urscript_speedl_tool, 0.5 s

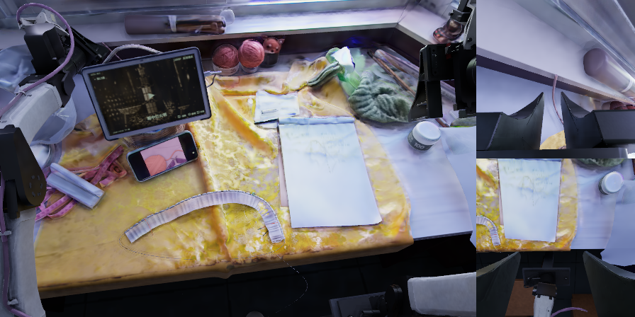R 335 400 319, -7 86 50, 99 2 12, 87. L -360 609 674, 5 30 95, 76 -63 15, 23. Camera 711, 2 87 49, 100 -2 0

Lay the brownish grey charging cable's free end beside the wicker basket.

speedl(in_tool([0.000, 0.000, 0.000, 0.00, 0.00, 0.00]), a=5) # right
rq_move(0) # right
speedl(in_tool([-0.012, 0.002, 0.047, -0.01, -0.01, 0.00]), a=5) # left
rq_move(190) # left
